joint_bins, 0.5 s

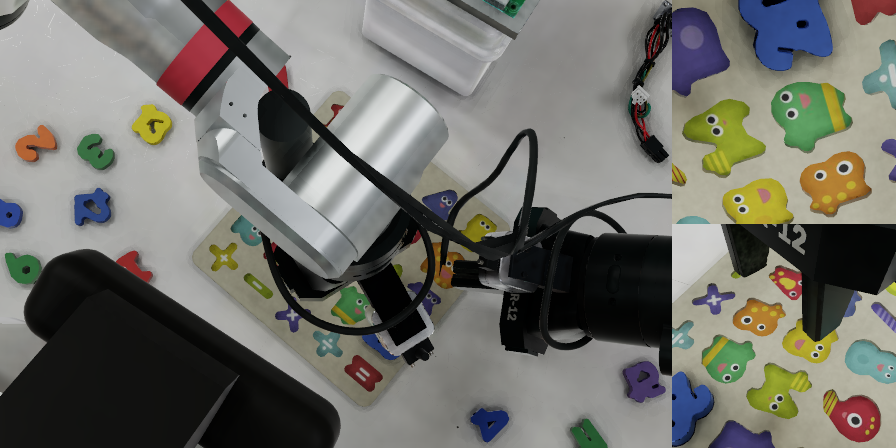R joints -60 -53 67 -70 46 -62 -23, 290 -98 66, -31 76 -57, 93 38 0, 0. L joints -88 33 -88 -101 -113 -70 -69, 248 9 65, -4 -2 -100, -90 43 2, 48. Camera 148 -45 826, 15 10 -98, 54 -84 0

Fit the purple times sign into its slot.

128 128 128 128 128 128 128 0 156 190 150 114 128 135 31 142
